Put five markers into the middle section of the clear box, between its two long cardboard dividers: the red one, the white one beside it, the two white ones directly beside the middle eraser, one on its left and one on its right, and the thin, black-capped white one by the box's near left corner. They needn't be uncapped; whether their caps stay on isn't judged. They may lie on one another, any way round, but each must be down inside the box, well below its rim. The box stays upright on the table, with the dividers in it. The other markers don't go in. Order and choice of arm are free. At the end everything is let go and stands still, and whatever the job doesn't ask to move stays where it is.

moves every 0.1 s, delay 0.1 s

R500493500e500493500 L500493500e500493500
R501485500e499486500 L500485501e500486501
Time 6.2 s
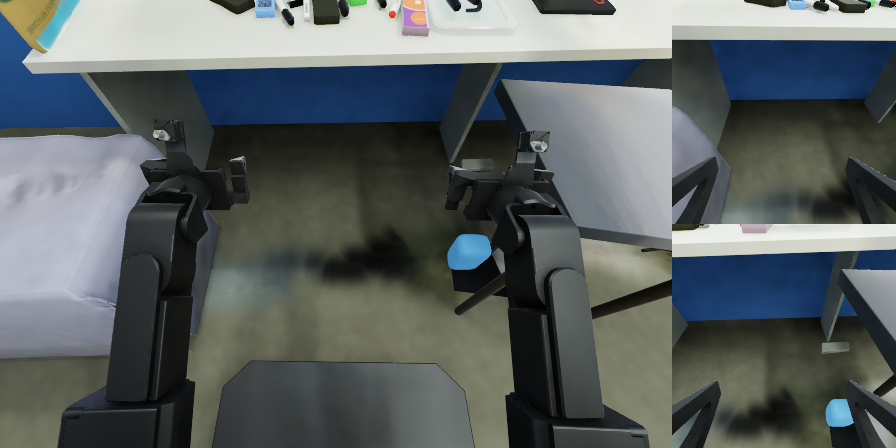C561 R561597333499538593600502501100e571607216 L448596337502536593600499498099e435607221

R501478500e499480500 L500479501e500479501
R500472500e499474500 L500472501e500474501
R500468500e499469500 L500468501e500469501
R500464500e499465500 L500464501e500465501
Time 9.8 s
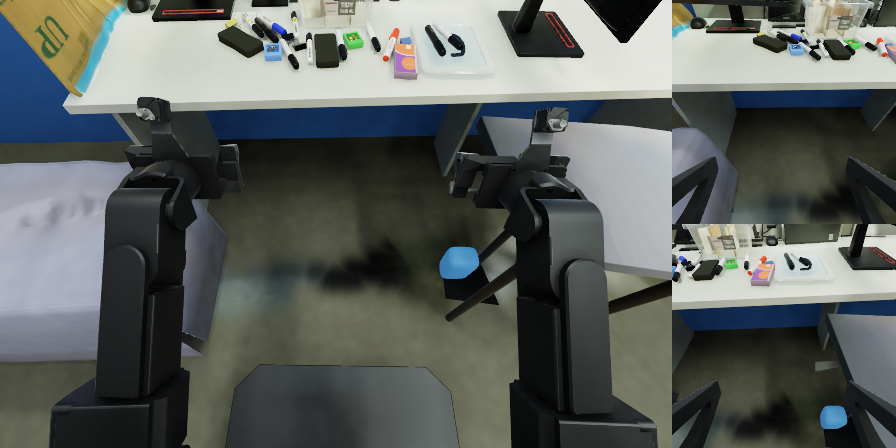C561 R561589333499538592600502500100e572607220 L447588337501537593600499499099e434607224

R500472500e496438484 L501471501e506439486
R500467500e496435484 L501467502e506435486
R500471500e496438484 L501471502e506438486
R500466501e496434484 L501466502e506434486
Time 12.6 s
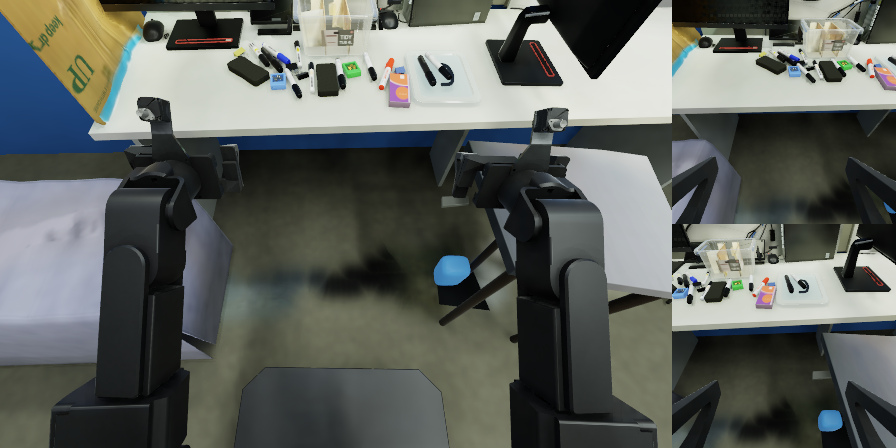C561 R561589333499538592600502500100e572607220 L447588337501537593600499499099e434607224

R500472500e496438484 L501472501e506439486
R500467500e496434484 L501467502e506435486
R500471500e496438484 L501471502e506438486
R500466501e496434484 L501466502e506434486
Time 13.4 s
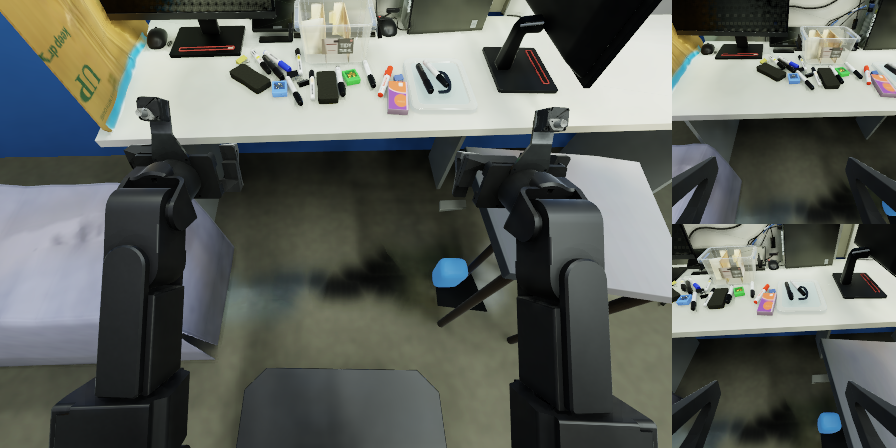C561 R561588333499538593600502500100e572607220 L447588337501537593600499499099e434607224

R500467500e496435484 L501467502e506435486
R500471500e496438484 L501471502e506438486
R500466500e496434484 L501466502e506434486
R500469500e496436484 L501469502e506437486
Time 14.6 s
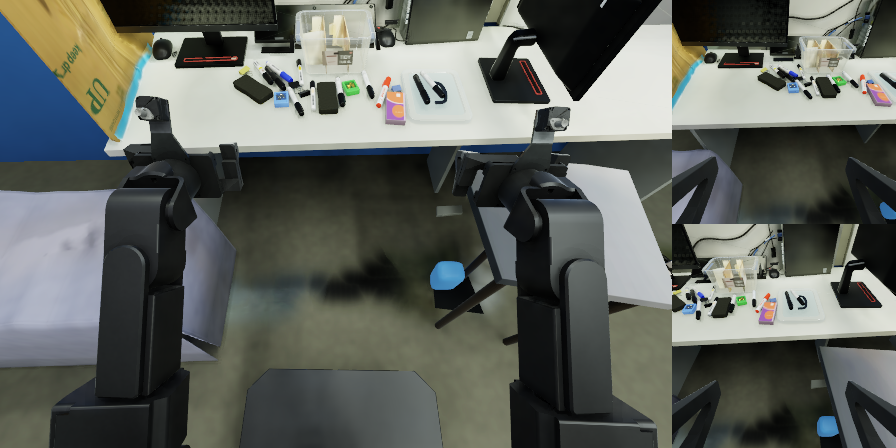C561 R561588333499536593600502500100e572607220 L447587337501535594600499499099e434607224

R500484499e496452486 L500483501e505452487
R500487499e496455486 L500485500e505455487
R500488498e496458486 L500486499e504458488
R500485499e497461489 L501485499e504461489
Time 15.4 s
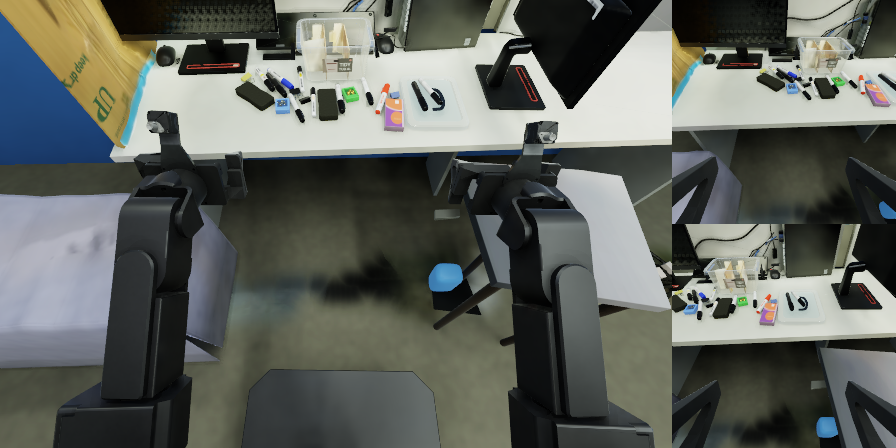C561 R561594333499537593600502501100e572607218 L447593337502536593600499498099e435607222

R500483500e498476497 L500484500e502476497
R500484499e498479497 L499483500e501478498
R500484500e498482498 L499483500e500481499
R500486500e498485499 L499485500e500484499
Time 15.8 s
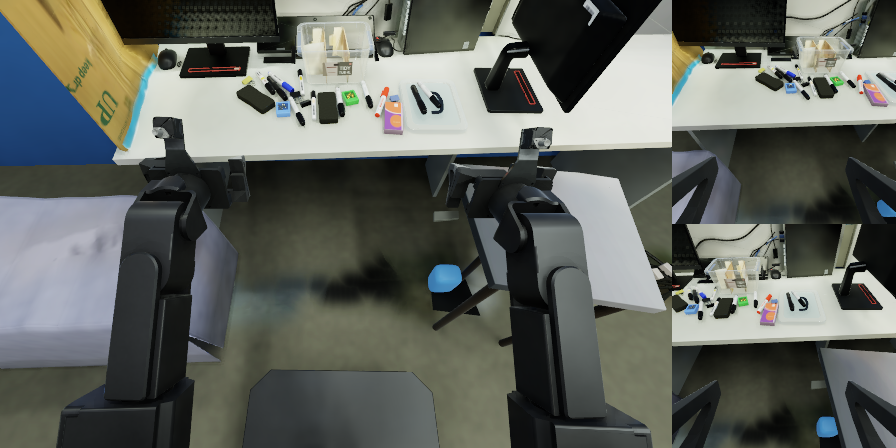C561 R561596333499537593600502501100e572607217 L448595337502536593600499498099e435607221

R500488500e499488500 L499489500e500487499
R500491500 L500492500
R501494500 L500495500
R501496501 L500497500
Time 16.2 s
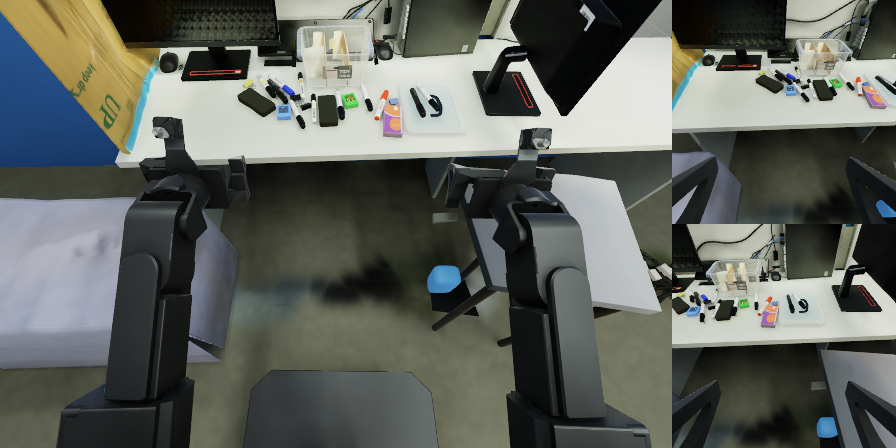C561 R561596333498537593600502501100e572607217 L448595337502536593600499498099e435607221

R501497501 L500497500
R501497501 L500498500
R501497501
R501497501
R501497500
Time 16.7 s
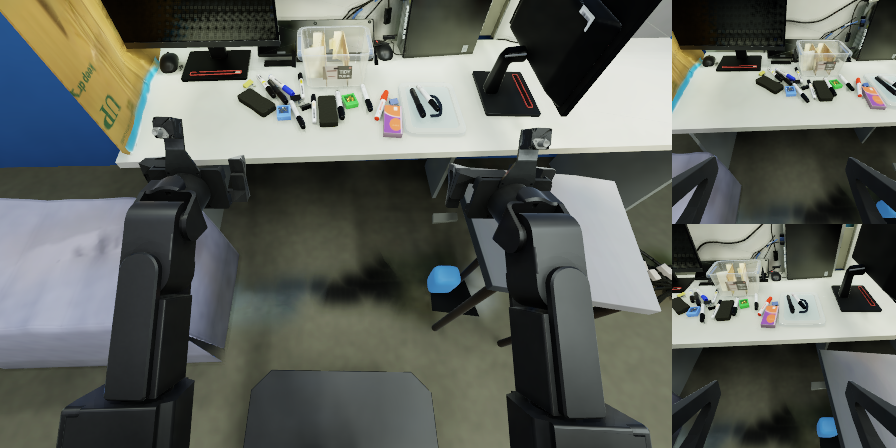C561 R561596333499537593600502501100e572607217 L448595337502536593600499498099e435607221

R500497500
R500497501
R500497500
R500497500
R500497500
R500498500 B505500500
B510501500
B514501500
B518501500
L500498501 B520501500
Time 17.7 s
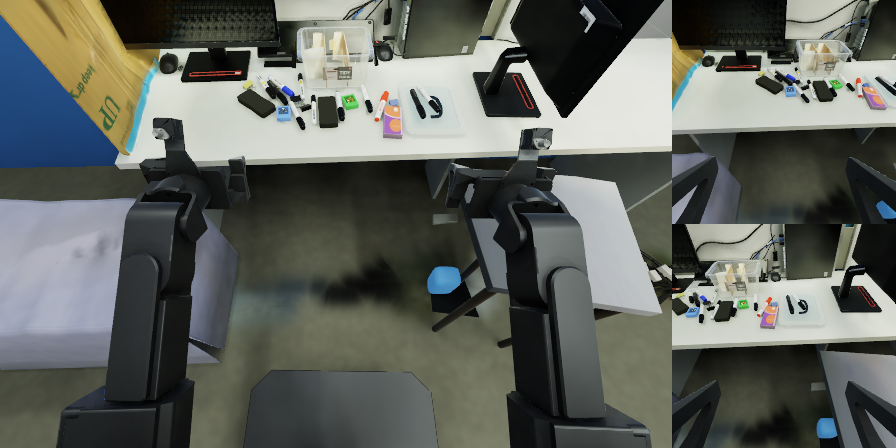C561 R561596333499537593600502501100e572607217 L448595337502536593600499498099e435607221

L499498501 B520501500
L500498501 B521502500
L499498501 B520502500
L500498501 B520502500
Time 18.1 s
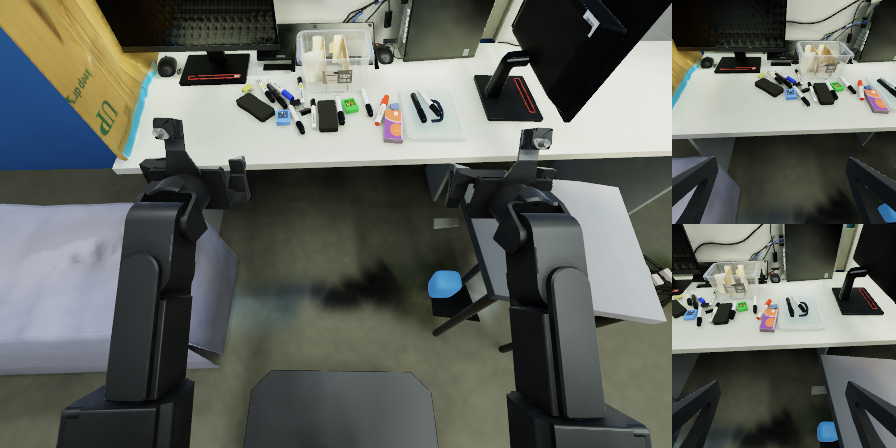C561 R561596333499537593600502501100e572607217 L448595337502536593600499498099e435607221

L499498501 B520502500
B520502500
B520502500
B521502500
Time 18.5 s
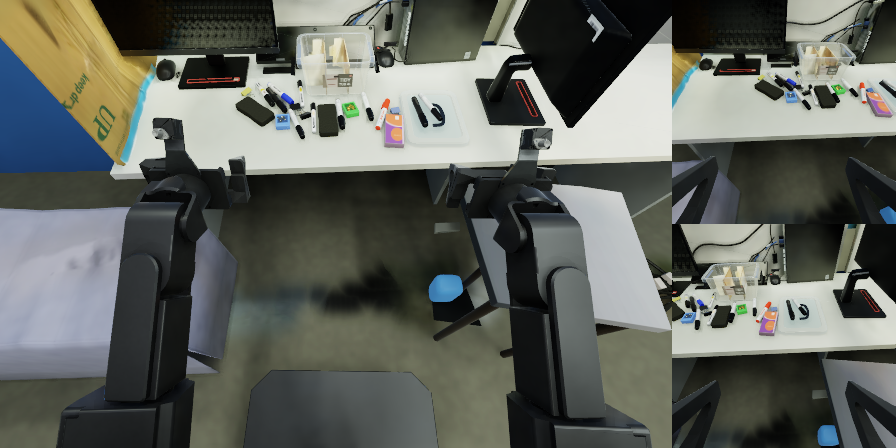C561 R561596333499537593600502501100e572607217 L448595337502536593600499498099e435607221

B521502500
B521502500
B520502500
B520502500
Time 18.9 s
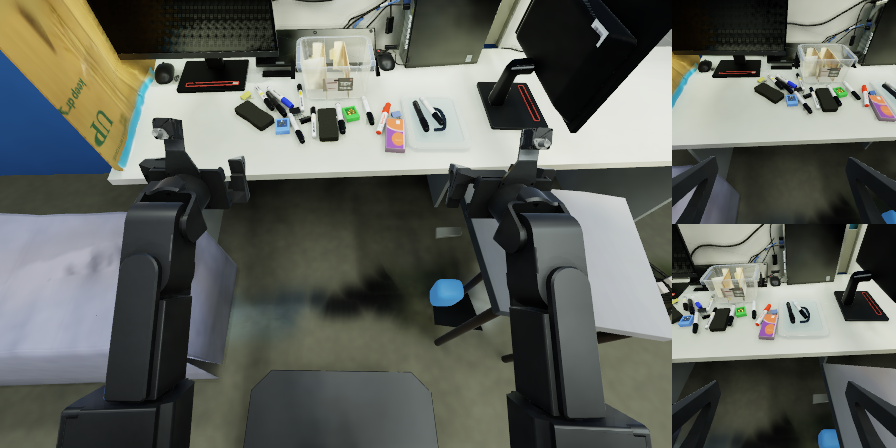C561 R561596333499537593600502501100e572607217 L448595337502536593600499498099e435607221

B520502500
B520502500
B520502500
B520502500
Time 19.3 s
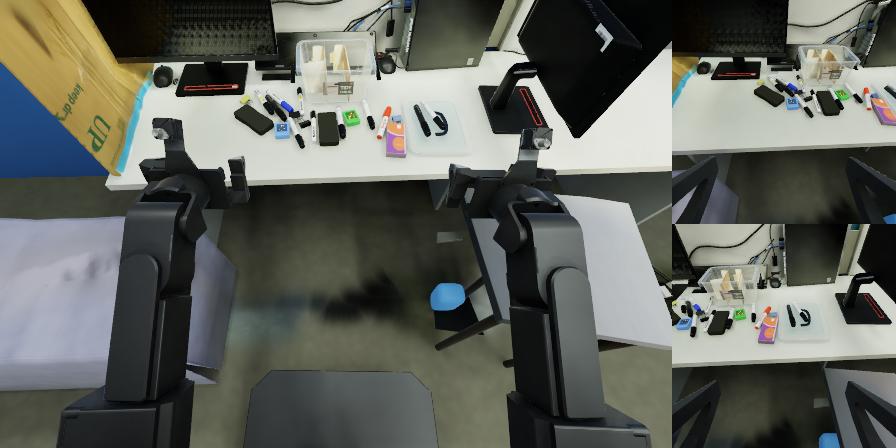C561 R561596333499537593600502501100e572607217 L448595337502536593600499498099e435607221

B520502500
B520502500
B520502500
B521502500
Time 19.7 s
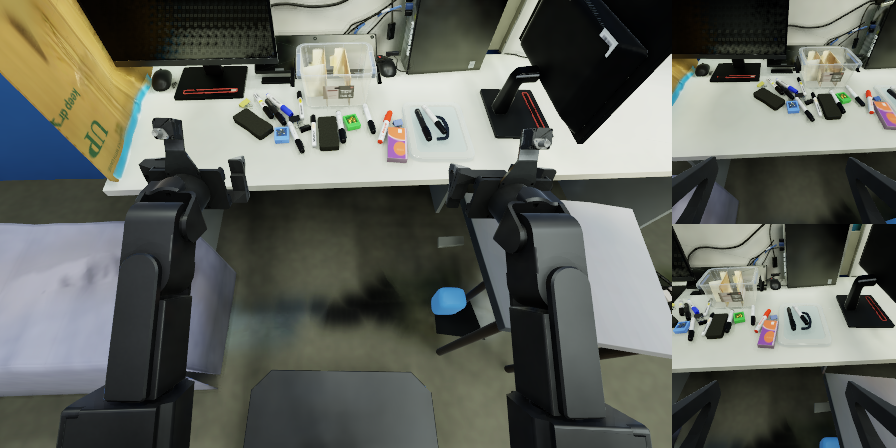C561 R561596333499537593600502501100e572607217 L448595337502536593600499498099e435607221

B521502500
B521502500
B520502500
B520502500
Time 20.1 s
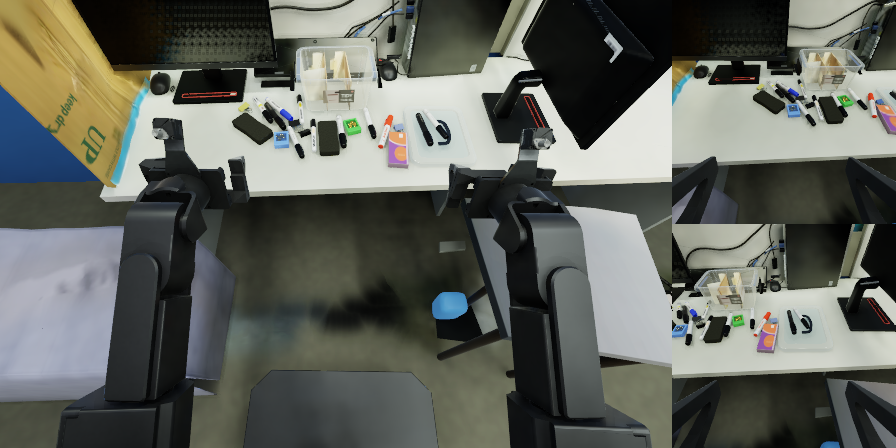C561 R561596333499537593600502501100e572607217 L448595337502536593600499498099e435607221

B520502500
B520502500
B520502500
B520502500
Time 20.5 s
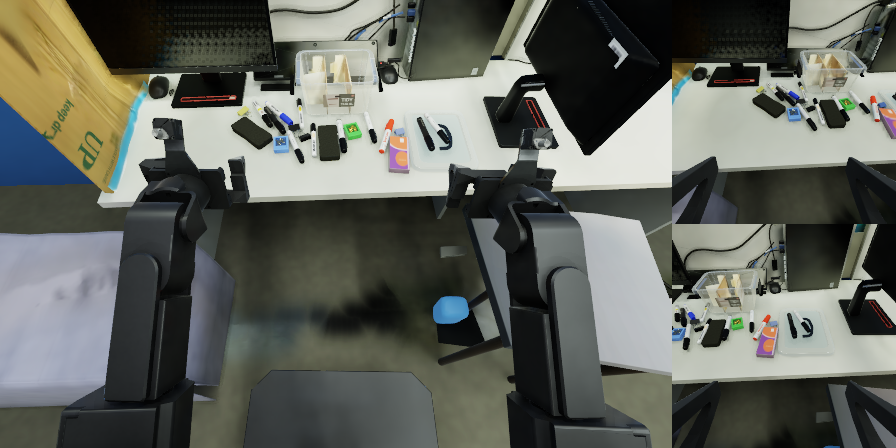C561 R561596333499537593600502501100e572607217 L448595337502536593600499498099e435607221

B520502500
B520502500
B520502500
B520502500
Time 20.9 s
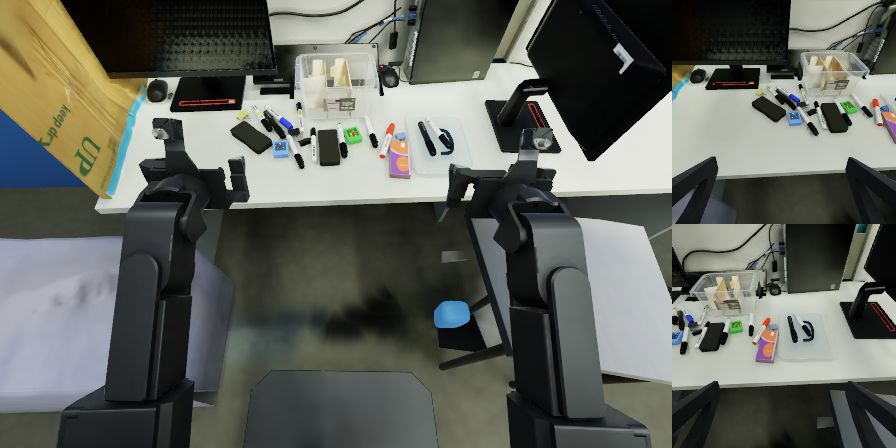C561 R561596333499537593600502501100e572607217 L448595337502536593600499498099e435607221

B521502500
B521502500
B521501500
B521501500
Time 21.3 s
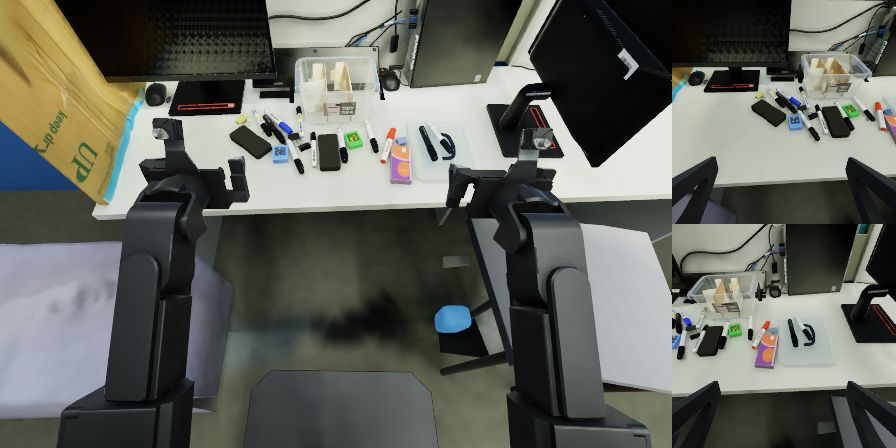C561 R561596333499537593600502501100e572607217 L448595337502536593600499498099e435607221

B520502500
B520502500
B520502500
B520502500
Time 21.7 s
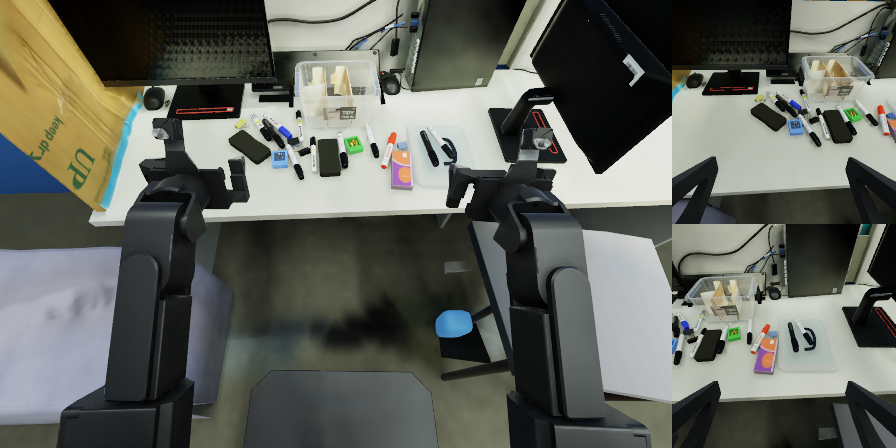C561 R561596333499537593600502501100e572607217 L448595337502536593600499498099e435607221

B520502500
B520502500
B520502500
B520502500
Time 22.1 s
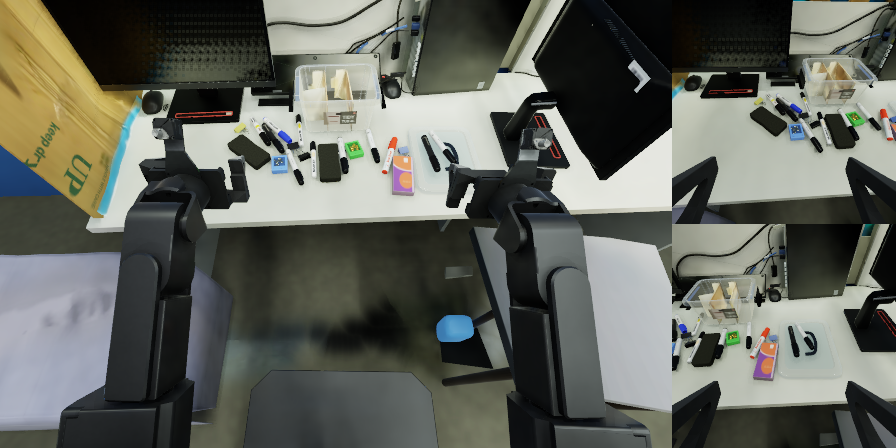C561 R561596333499537593600502501100e572607217 L448595337502536593600499498099e435607221

B520502500
B521502500
B521502500
B521502500
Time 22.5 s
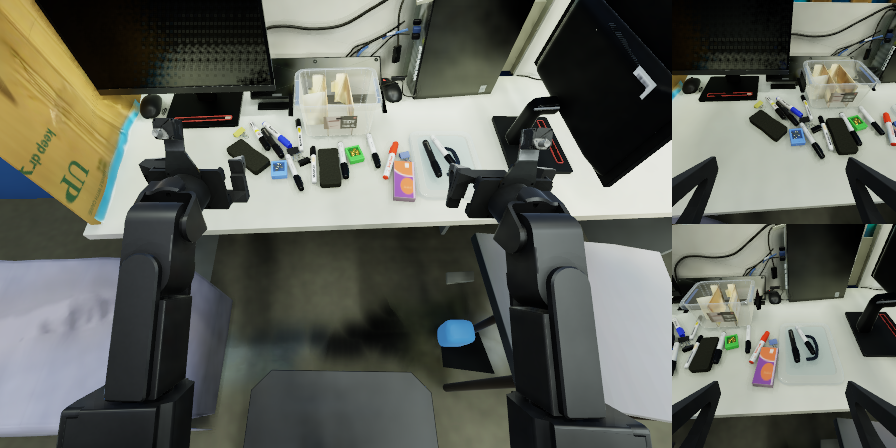C561 R561596333499537593600502501100e572607217 L448595337502536593600499498099e435607221

B521502500
B520502500
B520502500
B520502500
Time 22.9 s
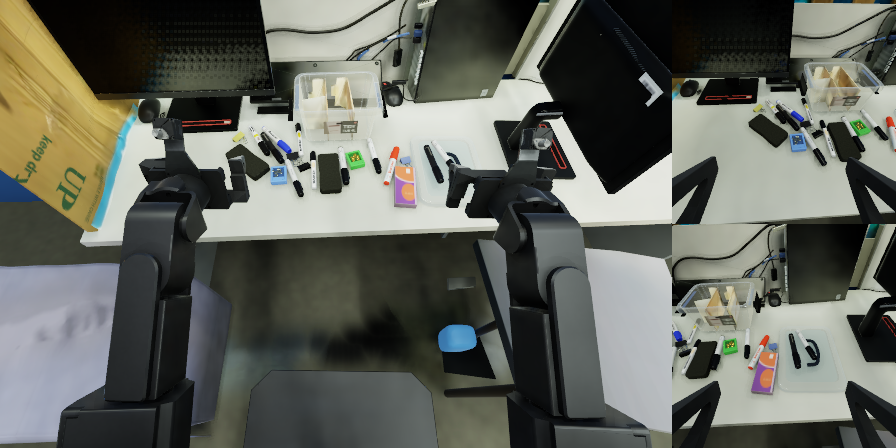C561 R561596333499537593600502501100e572607217 L448595337502536593600499498099e435607221

B520502500
B520502500
B520502500
B520502500
